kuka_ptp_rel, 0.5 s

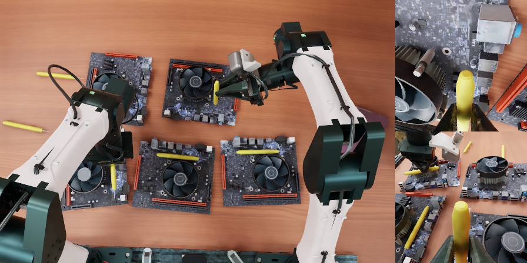R joints 7 135 110 -79 -69 -95, 402 -47 153, -19 92 -35, 98 14 -14, 10. L joints -13 105 67 -71 -4 -23, 240 207 68, -29 13 -95, 14 -98 -17, 10. Camera 148 1 863, 21 0 -98, 4 -100 1

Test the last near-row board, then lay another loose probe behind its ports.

R: PTP_REL {A1 0.01, A2 -0.22, A3 -0.41, A4 0.57, A5 -0.12, A6 0.14}
R: GRIP(0.0)
L: PTP_REL {A1 -0.14, A2 0.00, A3 -0.03, A4 0.04, A5 0.13, A6 0.00}
L: GRIP(0.0)
